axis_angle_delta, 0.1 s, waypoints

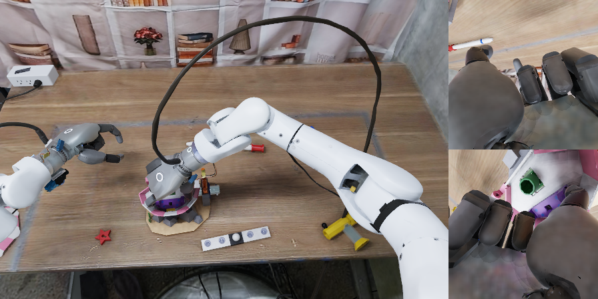R 442 98 79, 27 0 -96, 3 -100 0, 70, tips -56 -125 235, -58 -213 235, -14 -138 140, 5 -143 133, 21 -150 124. L 565 233 134, 10 -50 -86, 98 19 0, 39, tips -68 144 222, -68 193 222, -32 150 130, -10 154 129, 2 168 110. Camera 34 -9 875, 57 -4 -82, -7 -100 0

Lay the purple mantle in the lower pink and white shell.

right position: 0.0 0.0 0.0; rotation: 0.87 0.48 0.13 0.2; gripper: 6.4; thumb: 0.0 0.0 0.0; index: 0.0 0.0 0.0; ring: 0.0 0.0 0.0
left position: 0.0 0.1 0.0; rotation: 0.72 0.34 -0.60 0.2; gripper: 4.1; thumb: 0.0 0.1 0.0; index: 0.1 -0.2 0.0; middle: 0.0 0.0 0.0
